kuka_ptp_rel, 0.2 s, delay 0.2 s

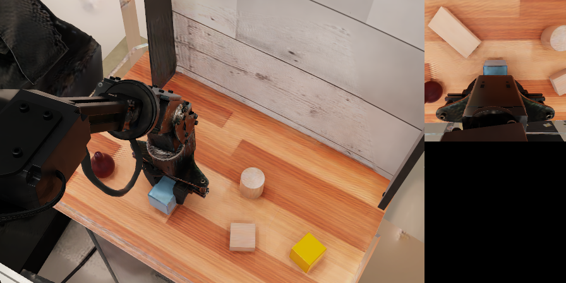R joints 10 13 40 2 37 9, 255 34 31, 1 -1 -100, -3 -100 1, 28. Camera 29 -154 631, 43 25 -86, 50 -86 0

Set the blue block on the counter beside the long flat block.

PTP_REL {A1 -0.02, A2 0.68, A3 0.23, A4 0.08, A5 -1.04, A6 -0.15}
GRIP(16.9)
